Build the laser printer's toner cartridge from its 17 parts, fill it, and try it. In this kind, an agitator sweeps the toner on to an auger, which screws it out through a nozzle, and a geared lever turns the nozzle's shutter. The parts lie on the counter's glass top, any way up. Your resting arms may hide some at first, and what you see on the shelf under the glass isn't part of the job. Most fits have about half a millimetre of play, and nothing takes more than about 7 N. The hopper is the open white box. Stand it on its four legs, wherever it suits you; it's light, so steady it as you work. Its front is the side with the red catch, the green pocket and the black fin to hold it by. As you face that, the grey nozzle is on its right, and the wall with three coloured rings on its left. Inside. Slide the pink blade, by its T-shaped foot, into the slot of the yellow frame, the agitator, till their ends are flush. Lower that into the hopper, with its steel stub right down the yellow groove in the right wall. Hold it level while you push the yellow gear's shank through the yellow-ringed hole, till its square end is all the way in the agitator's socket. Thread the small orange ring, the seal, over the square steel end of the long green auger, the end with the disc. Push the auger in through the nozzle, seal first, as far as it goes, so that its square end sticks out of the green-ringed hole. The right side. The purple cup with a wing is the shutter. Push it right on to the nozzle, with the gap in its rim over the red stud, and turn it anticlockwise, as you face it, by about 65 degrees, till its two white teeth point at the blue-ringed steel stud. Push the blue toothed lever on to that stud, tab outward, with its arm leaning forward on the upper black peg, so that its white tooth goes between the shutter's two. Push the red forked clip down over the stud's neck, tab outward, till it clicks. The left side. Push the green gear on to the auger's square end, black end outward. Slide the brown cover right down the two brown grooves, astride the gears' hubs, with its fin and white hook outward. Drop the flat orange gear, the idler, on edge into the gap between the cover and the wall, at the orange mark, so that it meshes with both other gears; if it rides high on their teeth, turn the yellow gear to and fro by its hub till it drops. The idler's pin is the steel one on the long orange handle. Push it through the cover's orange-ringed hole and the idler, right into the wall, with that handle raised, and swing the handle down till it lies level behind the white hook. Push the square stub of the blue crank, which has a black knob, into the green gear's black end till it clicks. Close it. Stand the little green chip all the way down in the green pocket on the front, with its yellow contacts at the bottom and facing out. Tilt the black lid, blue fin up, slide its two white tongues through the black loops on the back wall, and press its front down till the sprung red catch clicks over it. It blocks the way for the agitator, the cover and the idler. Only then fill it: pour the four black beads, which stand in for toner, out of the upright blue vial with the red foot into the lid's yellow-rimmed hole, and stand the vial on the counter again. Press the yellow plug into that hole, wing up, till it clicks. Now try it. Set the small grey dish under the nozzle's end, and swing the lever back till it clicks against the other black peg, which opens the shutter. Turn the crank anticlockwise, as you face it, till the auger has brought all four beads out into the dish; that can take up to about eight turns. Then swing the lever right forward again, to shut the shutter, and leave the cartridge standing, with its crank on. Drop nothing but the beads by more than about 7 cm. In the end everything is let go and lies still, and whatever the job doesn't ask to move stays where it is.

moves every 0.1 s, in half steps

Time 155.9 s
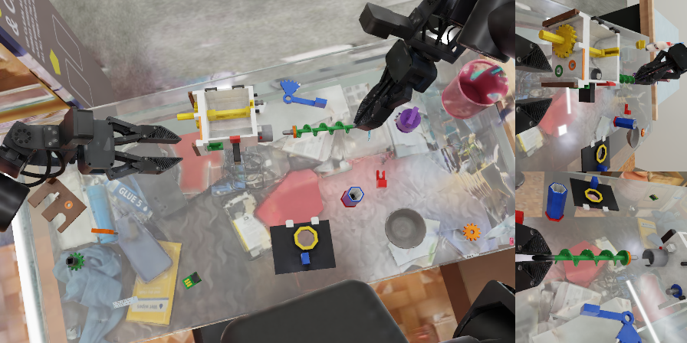C578 R547726322457575450491551585007e601621295 L465720308586550510512500401031e392661221

hold
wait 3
L514506503500500498485
L524510504500500498485
L524512504500500500488
L518512503500500500495
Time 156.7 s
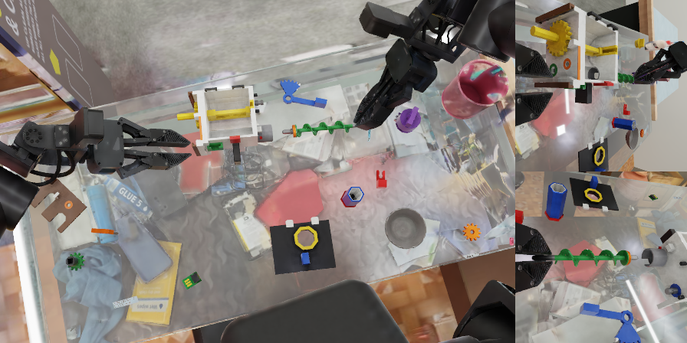C578 R547726323457575450491551585007e601621295 L468721308586550510512500401017e392662223

L516510503
L512510502
L510510502
L510510502
L512510500
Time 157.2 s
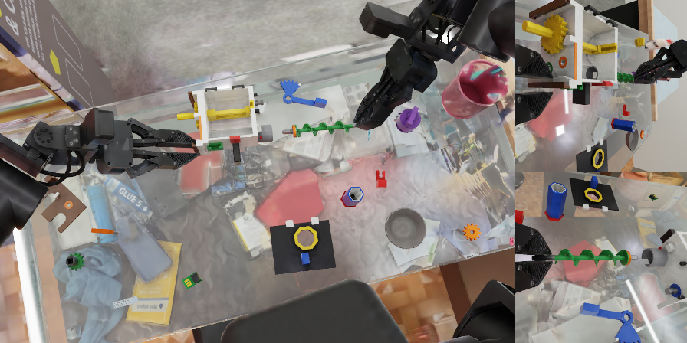C578 R547726323457575450491551585007e601621295 L472723309586549510512500401016e393663224

L508506501
L504504501
hold
hold
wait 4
L498500500500500500484
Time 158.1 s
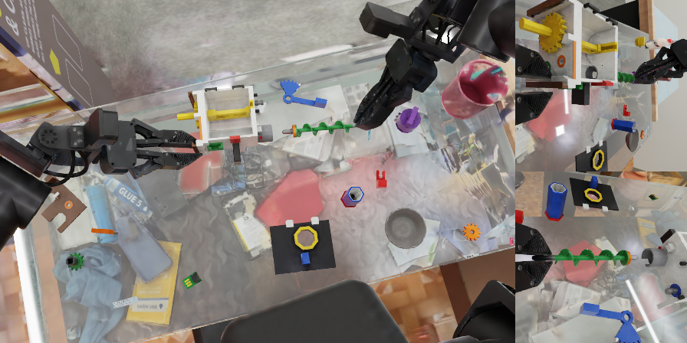C578 R547726323457575450491551585007e601621295 L473724309586549510512500401013e394664225

L498500500500500500484
L498500500500500500490
L500500500500500500493
L500500500500500500493
L500500500500500500493
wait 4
R484498499
R469496500
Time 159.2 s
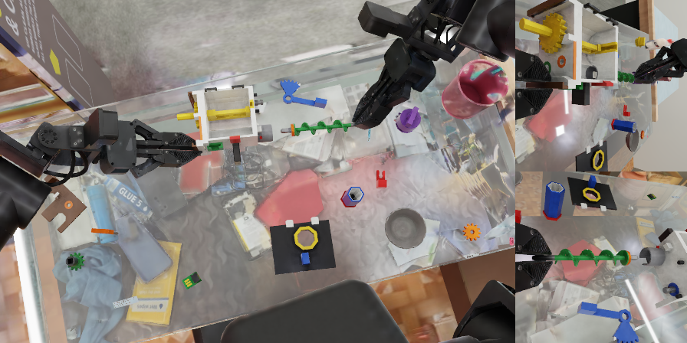C578 R545726323456575451491551586007e601621296 L473724309586549510512500401007e394664225

R464498497
R469502494
R473504491
R475502491
R483502493
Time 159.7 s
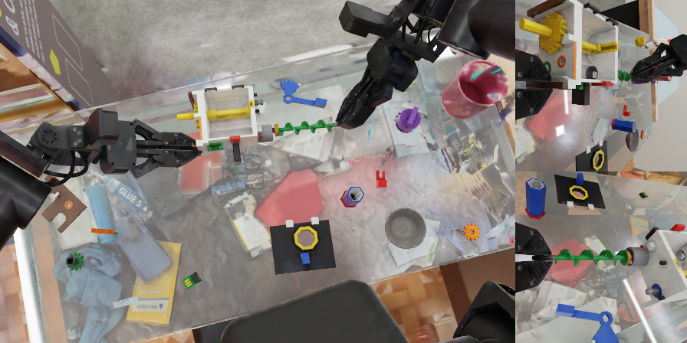C578 R538725322456575451491551586007e597621297 L473724309586549510512500401007e394664225

R489504496
R493504497
R496504497
R496502499
R494502497
R494502497
R494500497
R494500497
R493500497
R493500497
R492500499
R492500499
R493500497
R491500496
R491500496
R491500494
R491500494
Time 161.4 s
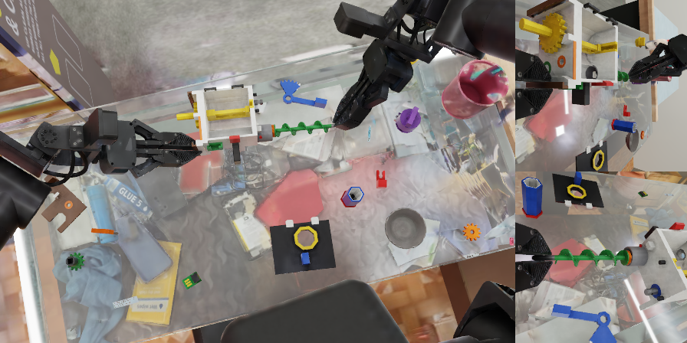C578 R536726322457575450491551585007e596621297 L472724309586549510512500401007e394664225

R491498496
R492498499
R494498499
R494500499
R494500501
R494502501
R494502499
